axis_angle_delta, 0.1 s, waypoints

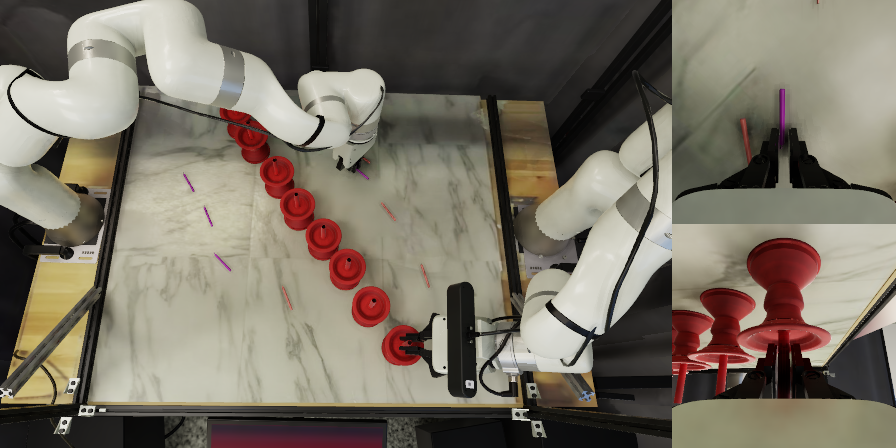R -268 -193 95, 5 79 -62, -100 7 1, 11. L 159 -94 12, 0 0 -100, -74 67 0, 8. Camera -341 -27 947, 35 -3 -94, 1 -100 3

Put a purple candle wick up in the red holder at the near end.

right position: 0.0 0.0 0.1; rotation: -0.97 -0.15 0.20 0.7; gripper: 0.9
left position: 0.0 0.1 0.0; rotation: 0.60 0.21 -0.77 0.1; gripper: 0.0
